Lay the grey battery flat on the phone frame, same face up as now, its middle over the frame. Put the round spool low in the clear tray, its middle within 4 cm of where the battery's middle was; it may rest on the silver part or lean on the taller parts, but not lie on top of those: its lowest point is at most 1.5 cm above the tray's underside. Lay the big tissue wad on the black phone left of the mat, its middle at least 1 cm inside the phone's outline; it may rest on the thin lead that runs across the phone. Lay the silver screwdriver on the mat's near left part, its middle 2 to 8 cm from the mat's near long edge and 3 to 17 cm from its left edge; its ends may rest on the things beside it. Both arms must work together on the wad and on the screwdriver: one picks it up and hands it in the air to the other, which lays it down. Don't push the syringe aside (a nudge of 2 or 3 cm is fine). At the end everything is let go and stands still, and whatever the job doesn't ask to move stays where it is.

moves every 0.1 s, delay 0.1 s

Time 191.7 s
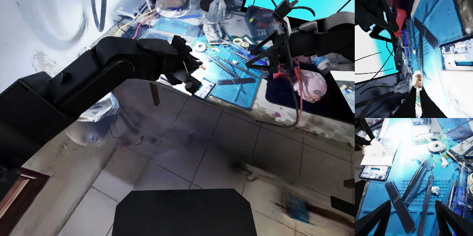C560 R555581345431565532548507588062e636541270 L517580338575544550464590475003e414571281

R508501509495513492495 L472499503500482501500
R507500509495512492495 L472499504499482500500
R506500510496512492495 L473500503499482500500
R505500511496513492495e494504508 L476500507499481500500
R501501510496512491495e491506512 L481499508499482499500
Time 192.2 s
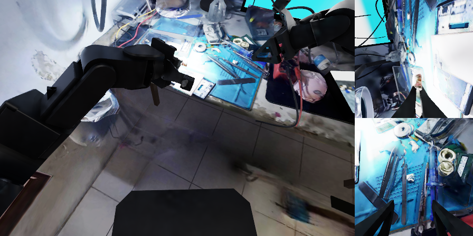C560 R564584351456580541572504569052e635540272 L501580341550546573472589463003e414579274

R496502509498508495495 L486499510499482498500
R497504508499506496495 L489500509499483497500
R500507505499504497495 L488502509499483497500
R496510502500500500495 L485504511498482498500e522520492
R497509500500499500495 L486504512498482498500e525519494
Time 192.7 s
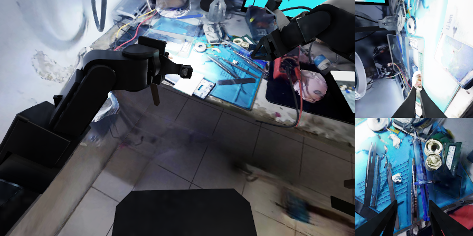C560 R564586354466583544579501561043e632541275 L491579346522545586486589457003e421587271

R500507500499500500495 L486505513498481498500
R499506499499500500495 L482507514498480499500
R499506499499500500495 L481507514498480499500
R499506499499500500495 L482508514498481499500
R499506499499500500495 L483508514497481498500
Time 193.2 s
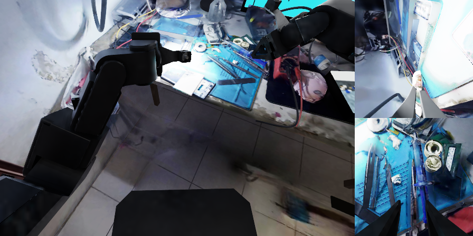C560 R564586355466583544579500561033e632542275 L481578352492544589503590456003e431593270

R499505499499500500495 L482510515497481499500
R499505499499500500495 L483509516498481499500
R499504499500500500495 L483509523497484499500
R500502499500500500495 L483509531497487499500e521497511
L483505532498489500500e519495513
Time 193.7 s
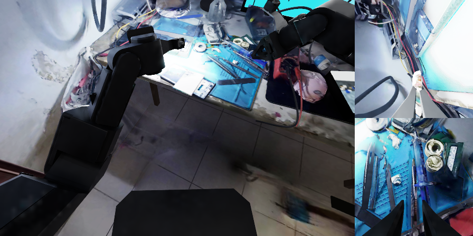C560 R563587355466583544579501561024e632542275 L470581361465545582516589458003e439593273

L488507531496493497500
L485508533496494499500
L481506533497493500500
L483506530497496500500
L486508525496498499500
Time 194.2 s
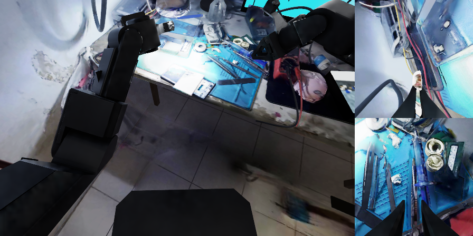C560 R563587355466583544579501561023e632542275 L465582376460549578523587457003e442588280

L485507521496498500500
L487505518497499500500
L488504513
L486505511
L487505510
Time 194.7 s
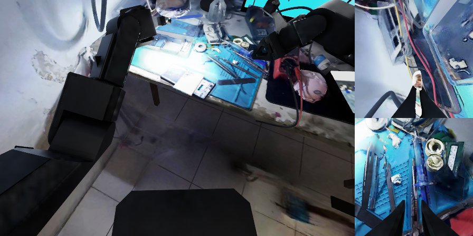C560 R563587355466583544579501561023e632542275 L462583383462552577524586454003e442583285

L487504509498498501500
L488502509
L488502509
L487503509
L488503507
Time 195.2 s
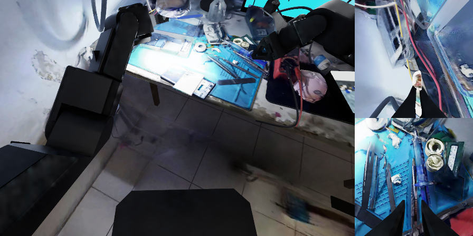C560 R563587355466583544579501561023e632542275 L460584387462552576525585454003e441581287

L490502504
L491501502
L491501502
L492501502
L492501502
L494501501
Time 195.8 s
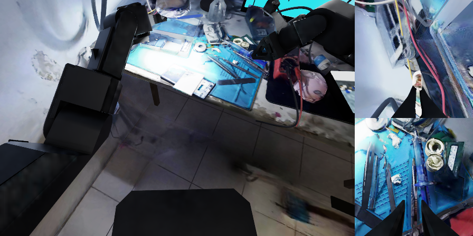C560 R563587355466583544579501561023e632542275 L458584388461553575524585453003e440580287

L497501501
hold
hold
hold
hold
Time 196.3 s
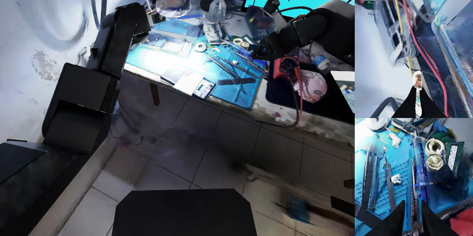C560 R563587355466583544579501561023e632542275 L458584388460553575524585453003e440580288

R500503501 L499502501499500499500
R500506501500499499500 L498504502498499499500
R501511501499499498495 L498508504497499498505
R501516501499499498495 L498511505497500497505
R500517501 L499513505497500497505
R499517500 L499513504496499498505
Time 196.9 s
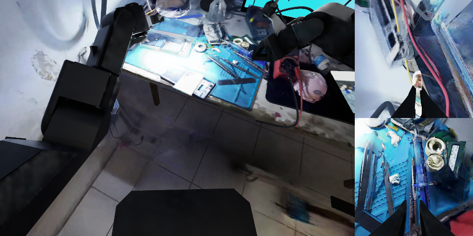C560 R564590355466583544578499562018e631543275 L456587390460556573526583451004e440579288

R500514500 L500510503497499498506
R500513500 L502507502499500498505
R500511500 L505506501
R499511499 L504506500
R498508500 L505505499499501499512
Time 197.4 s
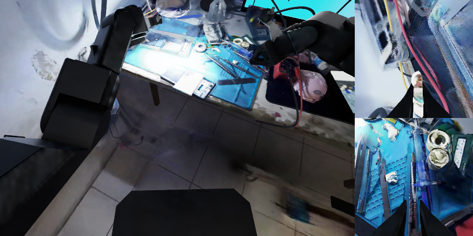C560 R564593355466584544578499562018e631544276 L454590391460557571527582450010e440578289

R499507500 L505504499499501499511
R499505500 L505503499499501499506
R500505500 L504503499
R500505500 L505503499
R500506500 L504502499
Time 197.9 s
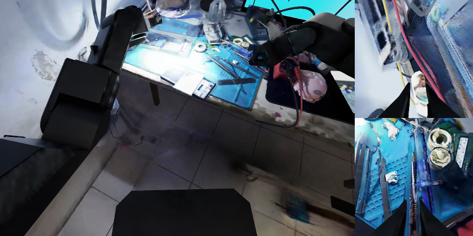C560 R564594355466584543578499562018e631544276 L454590391460558571527582449020e440578289

R499505500 L503503499
R499503499 L502502499
L503501498
L503499497
L504496495
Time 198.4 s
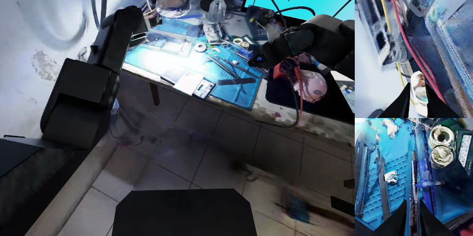C560 R563595355467584543578500562018e630545276 L454590391460558571527581449020e440578289

L505493494
L506491493
L507492492
L509492491
L510492490502500499500
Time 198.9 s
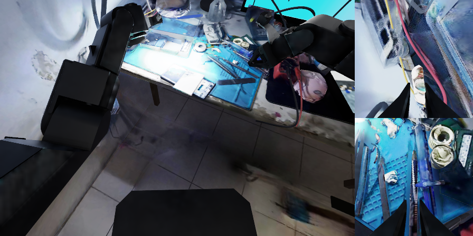C560 R563595355467584543578500562018e630545276 L455588388459558570527581448020e440579288

L511492490504501499500
L512493492504502500500
L510494492503501501500
L509494493503501500500
L510494493504501500500
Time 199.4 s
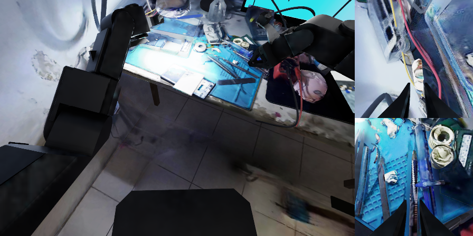C560 R563595355467584543578500562018e630545276 L457585385459555573527583452020e440582286

L510494492504501501500
L509496494503501501500
L508496497
L506497498
L506497498
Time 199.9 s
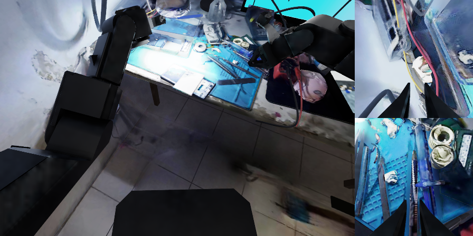C560 R563595355467584543578500562018e630545276 L458584383459553574526585454020e440583285

L506497498
L505499498
L503500499
hold
hold
